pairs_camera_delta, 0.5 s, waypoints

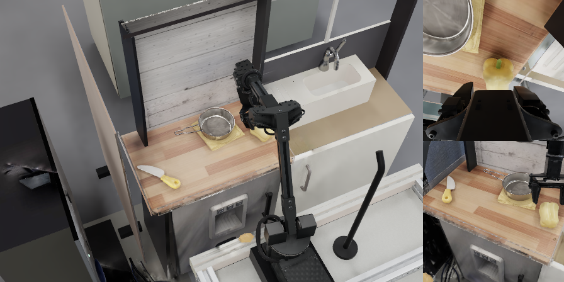R 123 -58 1441, 27 77 58, 70 -57 43, 51. Camera 1196, 0 -59 -81

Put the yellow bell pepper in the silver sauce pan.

position x=+2 y=+14 z=+33 rotation rx=+0.3 ry=+0.4 rz=+1.3 grip=+1
